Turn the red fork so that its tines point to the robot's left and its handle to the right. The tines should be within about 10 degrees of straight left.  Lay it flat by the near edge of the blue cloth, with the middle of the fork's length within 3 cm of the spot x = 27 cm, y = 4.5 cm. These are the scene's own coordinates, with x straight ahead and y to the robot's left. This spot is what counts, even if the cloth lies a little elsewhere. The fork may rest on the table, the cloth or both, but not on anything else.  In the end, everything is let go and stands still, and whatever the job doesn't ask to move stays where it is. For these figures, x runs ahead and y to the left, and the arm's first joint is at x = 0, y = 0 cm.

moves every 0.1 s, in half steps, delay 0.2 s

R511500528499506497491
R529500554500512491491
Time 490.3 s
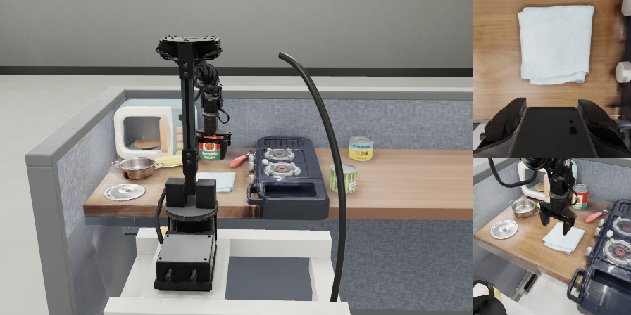C521 R487617540495600499401496509050

R534504568499518488495
R536508562494520486500
R533506547495514488500
R533506550495516488500
R537506556492522485500
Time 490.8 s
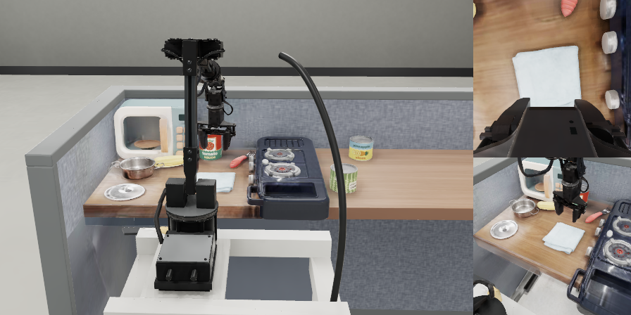C521 R490617555500600502402500521042

R533508552494518486500
R532510549493516488500
R533506550493516488500
R533506545495516488500
R527508527494512490500
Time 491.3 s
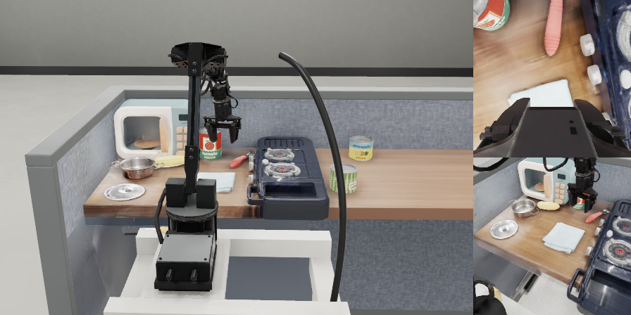C521 R496617570509600498408509537042

R524514519495508493500
R523518516496506494500
R524518514496504494500
R522514509496504494500
R522512506496504494500
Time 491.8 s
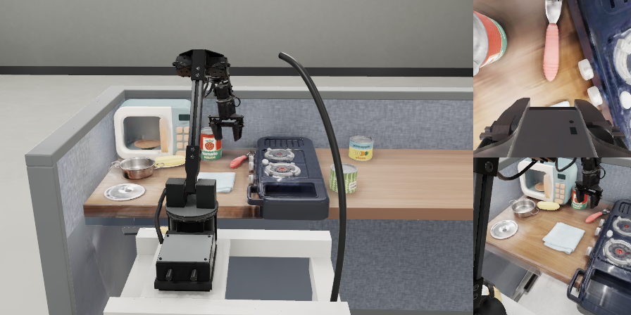C521 R498619577511599497410512542042

R522510506495504496500
R522510506495504496500
R520510505496504494500
R521508503496504494500
R518506500495504496500
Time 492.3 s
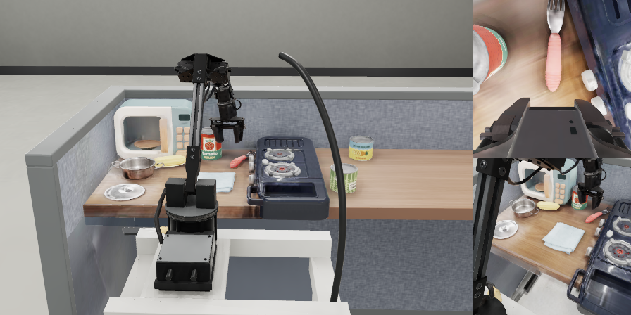C521 R499622580512599496410513543042

R518502495495502496500
R518500495
R518500495
R519500494
R517502493
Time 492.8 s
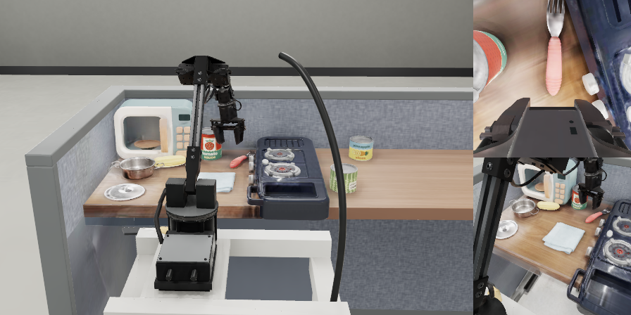C521 R499623581513599495411513543042

R517502493
R519500494
R519500494
R517502493
R517502493
R519500494
R519500494
R517502493
R517500493
R517500493
R519500494
R519500494
R516500495
R517502493
R519500494
R519500494
R516500495
R517502493
R519500494
R521506494
R522510495
R523514498
R526518497
R526514497
R528512498
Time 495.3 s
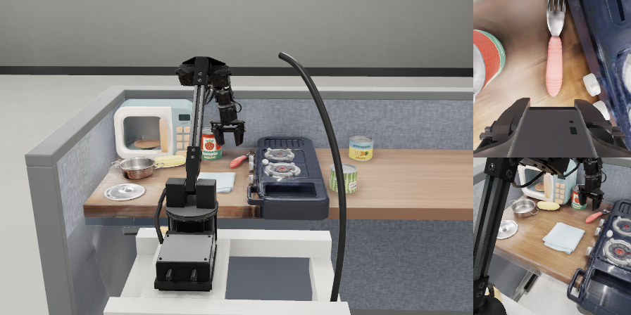C521 R499625581512599493411514543042

R525516499
R527516500
R526516497
R528518498
R526514497
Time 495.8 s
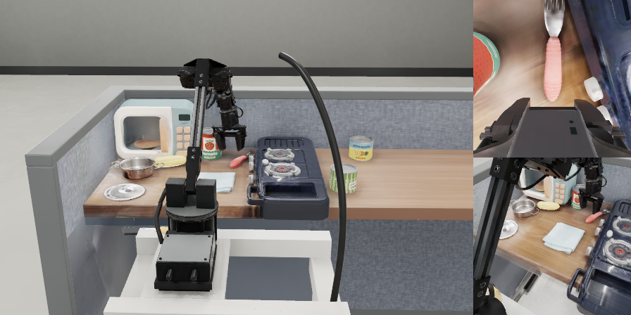C521 R500628581512599493411514544042

R526516497
R525516499
R521518497
R524518496
R524516496
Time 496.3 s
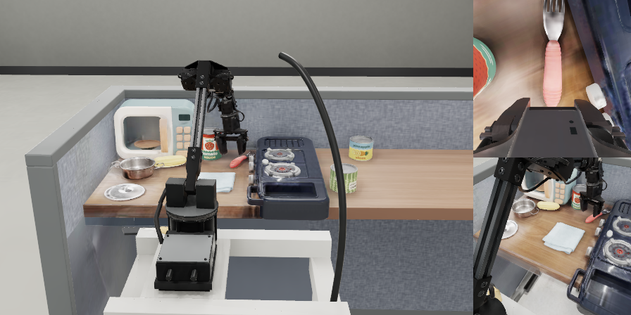C521 R501631582512599493411514544042

R522518495
R523514494
R523514494
R522516495
R522520495
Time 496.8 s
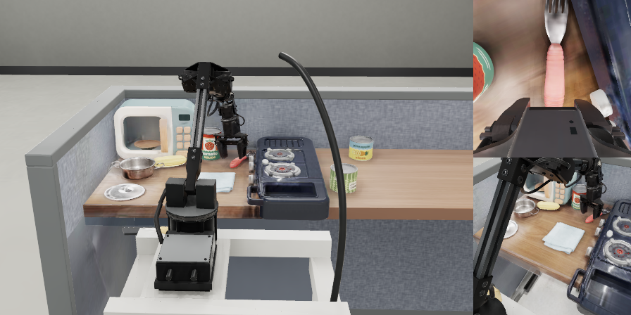C521 R501634582512599494411514544042

R521520493
R521520493
R522518495
R522516495
R521510493
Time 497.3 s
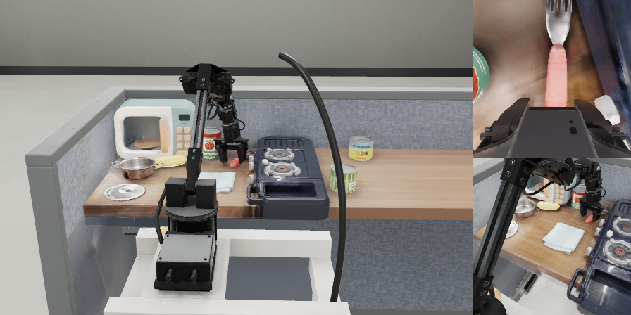C521 R501637582513599494411514543042

R521504494
R522502495
R500500500500500500500
hold
R505502498
R511500496
R513500497499502497460
R513502497499502497460
R513500497499500497473
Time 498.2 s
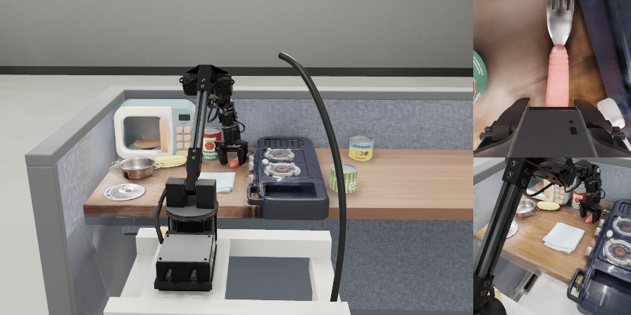C521 R501638582513599494411514543028

R511500496499500497479
R513500497499500497479
R513500497499500497479
R513500497
R513500497
R508468484
R503438470
R492422447
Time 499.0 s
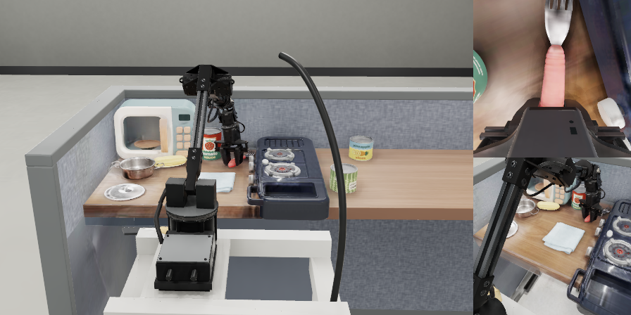C521 R501638582512599493411514543022

R481412435
R476438435504490497490
R481462444504480497490
R487482458502470496490
R494486471502462496490
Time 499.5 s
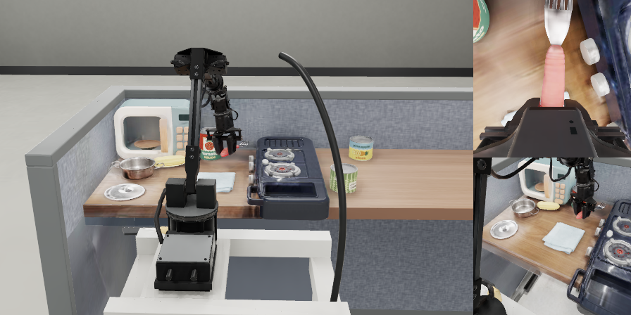C521 R496626568512599492410514540022

R496488480504462497490
R500488482504464497490
R502488483504464497490
R499488484503462499490
R499490484501462498490
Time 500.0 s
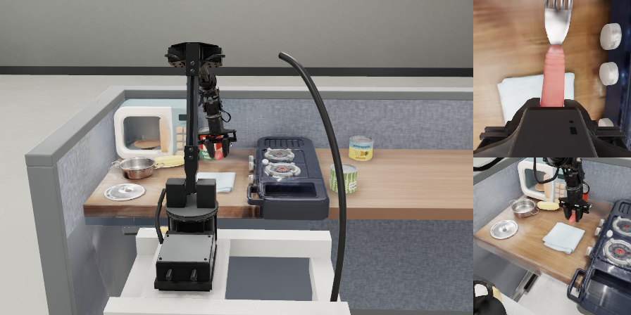C521 R492625562513599496401514510022

R501490485504462497490
R501490485504460497490
R501490485504462497490
R498490486504462497490
R498490486503462499490
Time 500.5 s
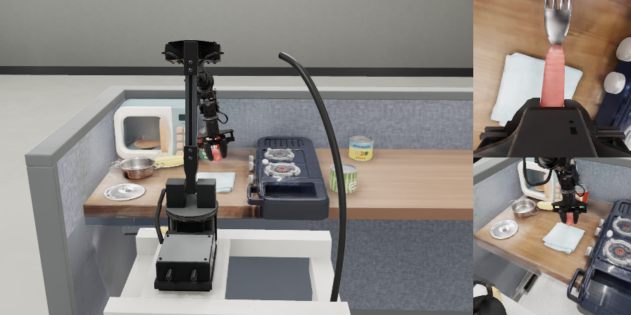C521 R491624558515599501404514475022

R498492486503464499490
R498490486503464499490
R498492486503464499490
R497492487504464500490
R498494486503464499490
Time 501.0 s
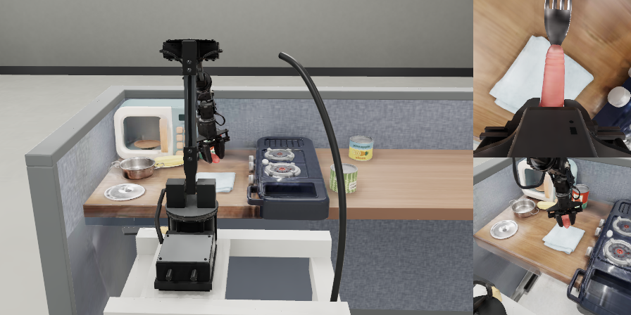C521 R489624554514599505419514443022

R498494486503462499490
R496496485503462499490
R496496485503464499490
R497498483503464499490
R496498485503464499490
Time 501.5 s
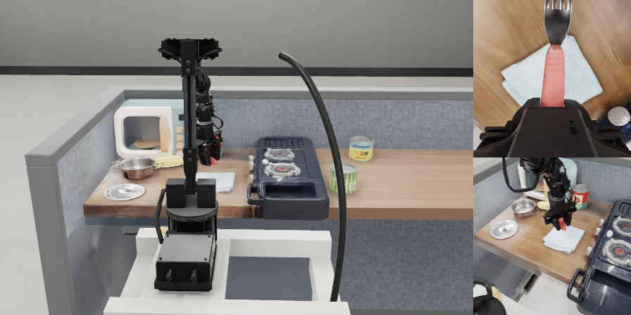C521 R487625550510599510446513417022

R498502486503464499490
R498504486504464500490
R499506484503464499490
R499508484503466499490
R503504490503480499490
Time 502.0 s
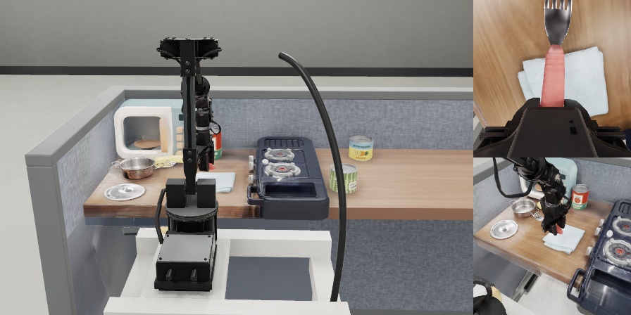C521 R484627546505599512477513403022

R504506493503490499490
R504508495503488499490
R505508494503488499490
R505510494501490498490
R506512492500492500490
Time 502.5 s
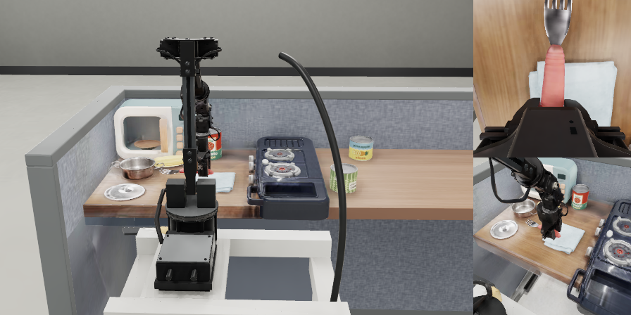C521 R483629544503599514492514401022

R505510494501492498490
R507506495
R506502496
R507502499
R507502499
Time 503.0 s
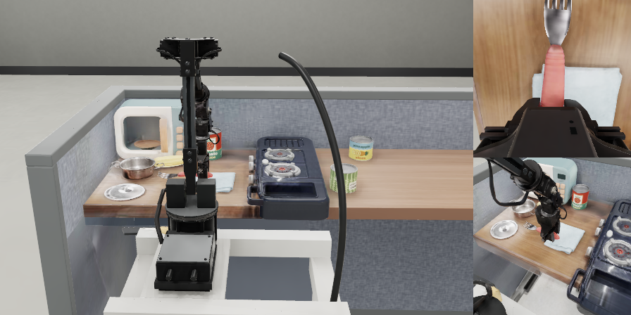C521 R483630544502599515497515401022

R507500499
R508502497
R508502497
R507500499
R507502499
R507500499
R507500499
R508502497
R507500499
R508502497
R507502499
R507500499
R507500499
R507502499
R507500499
R507500499
R507502499
R507500499
R507500499
R508502497
R507502499
R509506500501496498490
R509512500501494498490
R507518499498494499490
R506520496
R508518497498498499490
R509516500
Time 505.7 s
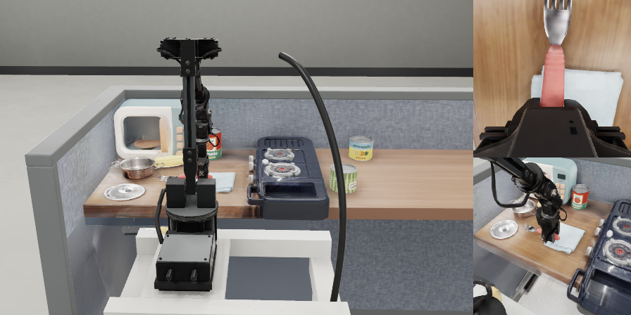C521 R483633544502599516501516401022

R508518497
R508518497501498498490
R508516497
R508510497
R508504497
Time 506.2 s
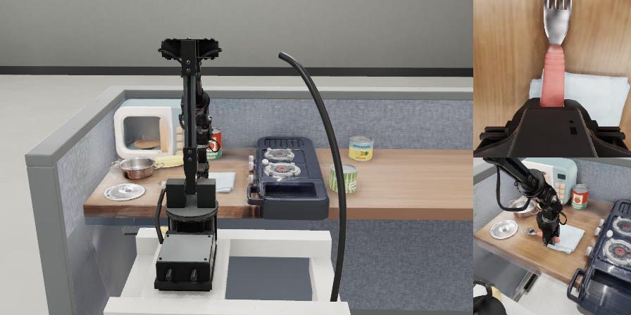C521 R483636545502599516503516401022

R508502497
R508502497
R508502497
R508502497
R508502497
R508502497
R508502497
R506502496
R508502497
R507502499
R508504497
R507502499
R507502499
R508502497
R508502497
R508502497
R507502499
R508504497
R505502498
R505502498
R506502496
R506502496
R505502498
R507500499
R505502498
R505502498500500500517
R507500499500500500517
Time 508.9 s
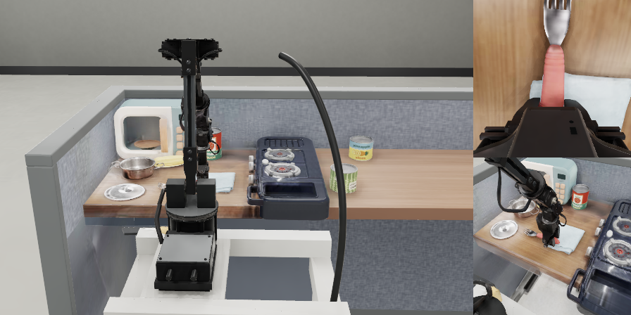C521 R483637544502599516503516401022

R505500498498502499514
R507500499
R505502498
R507502499
R507502499
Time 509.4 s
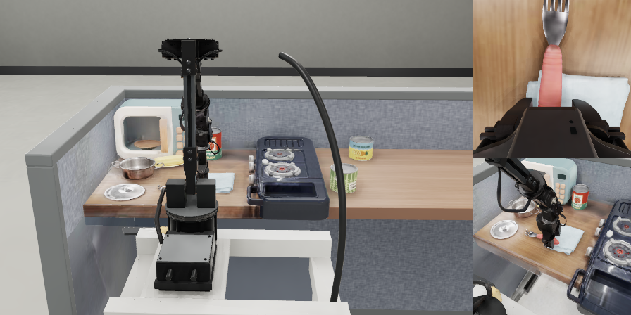C521 R483637544501599516504516401037

R506480496
R505460494
R506446501
R507430517
R508430524
R510428529
R510454520
